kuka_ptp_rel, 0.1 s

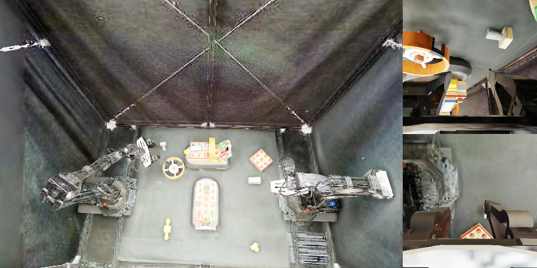R joints -1 -45 45 0 89 89, 1 -333 199, 0 0 -100, 0 100 0, 45. L joints 61 -24 61 -48 25 -105, 220 257 108, 31 -56 -77, 91 42 6, 52. Camera -219 19 1228, 44 2 -90, 3 -100 0

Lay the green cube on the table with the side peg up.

R: PTP_REL {A1 0.06, A2 0.00, A3 0.00, A4 -0.01, A5 0.00, A6 0.02}
R: GRIP(45.0)
L: PTP_REL {A1 1.71, A2 0.54, A3 0.48, A4 -1.59, A5 -1.70, A6 -0.15}
L: GRIP(53.0)
